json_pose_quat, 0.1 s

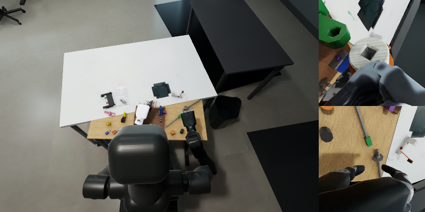R 407 -233 166, 49 0 -87, 82 33 47, 28, tips -22 106 164, -24 154 181, -27 98 112, -46 102 113, -63 103 107. L 511 -15 135, 54 -70 -46, 48 -19 86, 53, tips 47 100 159, 49 175 163, 42 111 102, 62 113 95, 77 117 89. Camera -27 -37 1125, 47 -3 -88, -4 -100 2
{"right": {"position": [0.407, -0.233, 0.166], "rotation": [0.209, 0.562, 0.787, 0.147], "gripper": 0.028, "thumb": [-0.022, 0.106, 0.164], "index": [-0.024, 0.154, 0.181], "middle": [-0.027, 0.098, 0.112], "ring": [-0.046, 0.102, 0.113], "little": [-0.063, 0.103, 0.107]}, "left": {"position": [0.511, -0.015, 0.135], "rotation": [0.509, 0.765, 0.382, 0.101], "gripper": 0.053, "thumb": [0.047, 0.100, 0.159], "index": [0.049, 0.175, 0.163], "middle": [0.042, 0.111, 0.102], "ring": [0.062, 0.113, 0.095], "little": [0.077, 0.117, 0.089]}}

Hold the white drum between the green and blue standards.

{"right": {"position": [0.408, -0.233, 0.166], "rotation": [0.210, 0.562, 0.787, 0.147], "gripper": 0.033}, "left": {"position": [0.512, -0.015, 0.128], "rotation": [0.505, 0.767, 0.383, 0.101], "gripper": 0.004, "index": [0.049, 0.174, 0.163]}}
